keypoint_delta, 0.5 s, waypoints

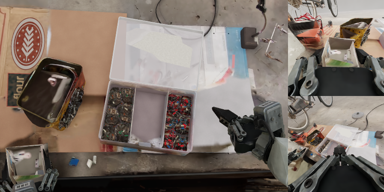R 197 641 195, -49 58 65, 86 20 47, 0. L -219 797 119, -30 31 90, 95 5 30, 83. Camera 849, 7 94 33, 100 -8 0

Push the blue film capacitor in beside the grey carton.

R449513490488502486486500490 L506493476497509495508509501
